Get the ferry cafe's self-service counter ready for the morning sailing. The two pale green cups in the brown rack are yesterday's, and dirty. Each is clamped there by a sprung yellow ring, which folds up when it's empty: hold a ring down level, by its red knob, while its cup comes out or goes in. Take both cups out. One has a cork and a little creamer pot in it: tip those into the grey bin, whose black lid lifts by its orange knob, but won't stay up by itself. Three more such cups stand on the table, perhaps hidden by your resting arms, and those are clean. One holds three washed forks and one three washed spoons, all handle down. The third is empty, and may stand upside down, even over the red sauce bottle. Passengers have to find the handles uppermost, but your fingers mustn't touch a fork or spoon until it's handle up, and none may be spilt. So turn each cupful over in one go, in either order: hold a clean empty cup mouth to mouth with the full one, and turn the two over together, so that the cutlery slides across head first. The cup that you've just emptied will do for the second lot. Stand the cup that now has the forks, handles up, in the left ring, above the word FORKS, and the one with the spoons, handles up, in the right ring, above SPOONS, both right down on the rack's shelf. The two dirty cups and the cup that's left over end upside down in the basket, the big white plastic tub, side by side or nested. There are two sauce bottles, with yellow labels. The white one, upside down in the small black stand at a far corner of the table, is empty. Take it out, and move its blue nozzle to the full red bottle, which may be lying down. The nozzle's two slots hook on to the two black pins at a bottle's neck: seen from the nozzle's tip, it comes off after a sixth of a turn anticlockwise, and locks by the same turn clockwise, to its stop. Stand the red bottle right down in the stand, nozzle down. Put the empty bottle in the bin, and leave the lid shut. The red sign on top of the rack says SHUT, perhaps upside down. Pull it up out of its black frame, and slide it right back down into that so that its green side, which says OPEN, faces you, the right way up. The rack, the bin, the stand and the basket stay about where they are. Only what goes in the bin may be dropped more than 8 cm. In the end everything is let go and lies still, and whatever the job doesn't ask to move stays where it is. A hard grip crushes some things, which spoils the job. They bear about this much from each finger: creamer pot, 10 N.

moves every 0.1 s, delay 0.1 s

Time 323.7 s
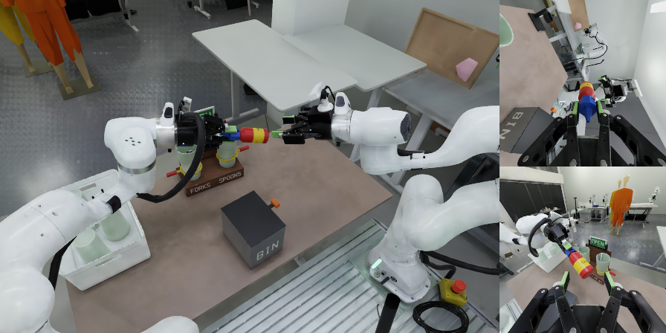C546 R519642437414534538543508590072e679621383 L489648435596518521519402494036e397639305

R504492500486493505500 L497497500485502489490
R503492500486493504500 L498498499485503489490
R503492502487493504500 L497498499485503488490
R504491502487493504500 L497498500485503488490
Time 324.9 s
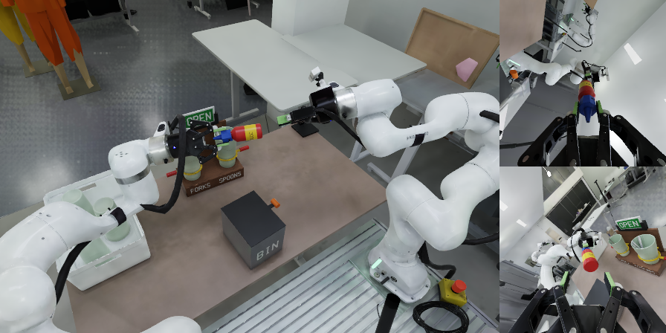C546 R518638437404527488510568573072e688644435 L484648433597481512477423560036e391651309

R493498502 L499498500495500496490
R493498502499501501500 L500498500495501496490
R493498503 L500498500495501496490
R493498502499499502500 L499498500496501496490
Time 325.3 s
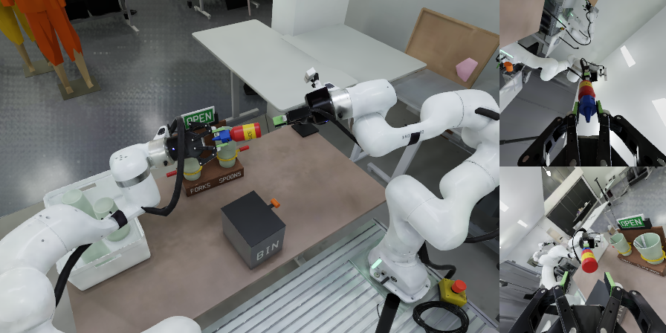C546 R515639437404527489511568573072e686643437 L483648433597477513475428565036e391652309

R494497502 L500499500497500497490
R498497503
R500497504
R500497503 L501498500
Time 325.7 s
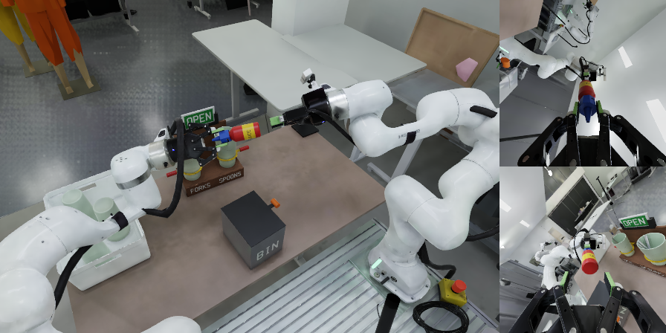C546 R513639436404526487509569572072e684642439 L483648433596475513473431567036e390653309

R500497503 L501498500
R501497503
R501496503
R501498502
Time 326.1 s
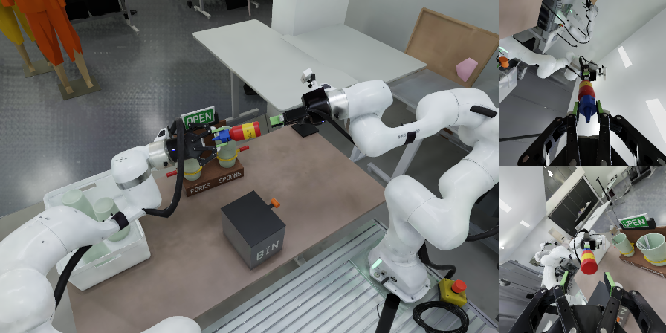C546 R513639437404526488509569572072e684642439 L483648433596474513472431567036e390653309

hold
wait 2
R490506499500500503500
R481511498500500506500
R483511496499500505500
